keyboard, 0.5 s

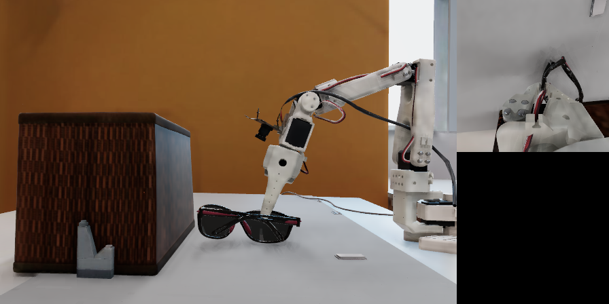R 52 73 539, -32 95 -1, -14 -5 -99, 3. Camera 112, 0 -1 100, 100 -2 0

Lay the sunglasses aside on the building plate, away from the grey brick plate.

> d16 r21 s1 l1 x3
